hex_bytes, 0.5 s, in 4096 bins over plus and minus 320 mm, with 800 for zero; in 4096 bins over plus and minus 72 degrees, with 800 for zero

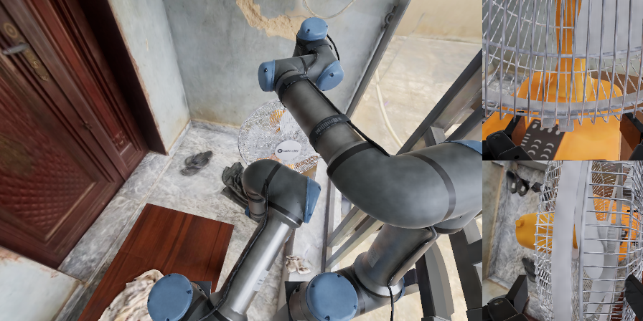R 197 555 760, 0 96 28, 4 28 -96, 87. L 204 964 682, -2 35 93, 100 -1 3, 88. Camera 1153, 0 77 63, 100 0 0

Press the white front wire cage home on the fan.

7FF7E880E800800800010805802805800800800000
